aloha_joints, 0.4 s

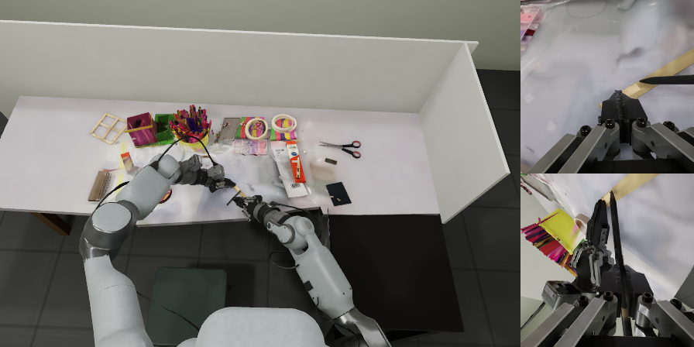R joints -45 76 -1 89 148 9 39, 570 89 72, 54 69 -48, -77 17 -61, 8. L joints -12 -65 86 -38 -70 -9 50, 655 103 12, 20 -69 -70, -96 -27 -1, 0. Camera 37 10 1233, 48 0 -88, 4 -100 2
[-0.203, -1.128, 1.508, -0.662, -1.220, -0.161, 0.875, 0.00, -0.778, 1.325, -0.026, 1.557, 2.575, 0.162, 0.686, 0.08]

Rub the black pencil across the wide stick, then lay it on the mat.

[-0.200, -1.130, 1.513, -0.661, -1.218, -0.156, 0.877, 0.00, -0.770, 1.324, -0.023, 1.547, 2.578, 0.157, 0.689, 0.00]
